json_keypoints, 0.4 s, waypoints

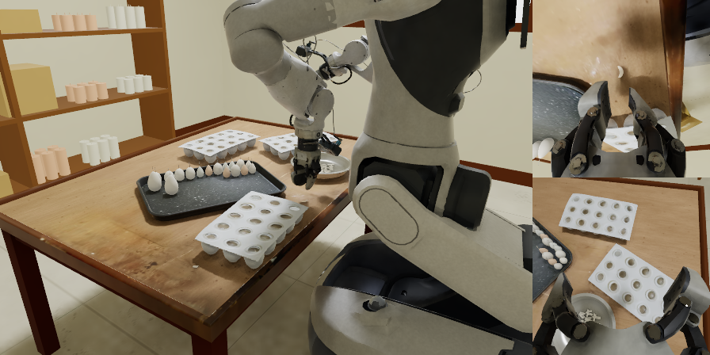R 462 -238 250, 83 13 -54, 16 -99 0, 126. L 242 104 52, 1 0 -100, -94 34 -1, 23. Camera -212 1019 509, 50 -77 -39, -84 -54 0
{"right": {"points": [362.9, -253.5, 315.2, 450.9, -165.5, 249.9, 474.0, -309.9, 250.2]}, "left": {"points": [240.6, 104.3, 172.2, 221.6, 111.4, 51.9, 262.1, 96.6, 52.4]}}

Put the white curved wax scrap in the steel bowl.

{"left": {"points": [239.6, 103.4, 129.7, 220.1, 110.9, 9.6, 260.5, 96.3, 9.8]}}
